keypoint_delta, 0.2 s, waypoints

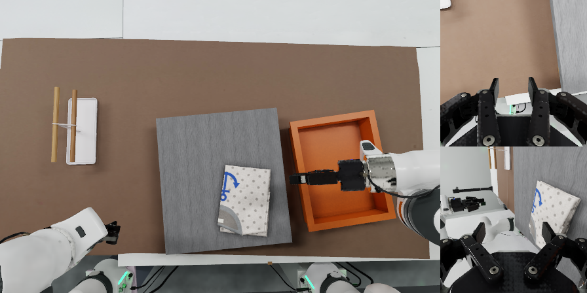R 192 628 -31, -91 40 -8, 40 92 1, 88. L -295 645 -151, 0 100 0, 99 0 -17, 44. Camera 884, 1 100 9, 100 -1 0

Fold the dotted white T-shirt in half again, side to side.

R505488501499503500500502503 L500500500496500500504500499
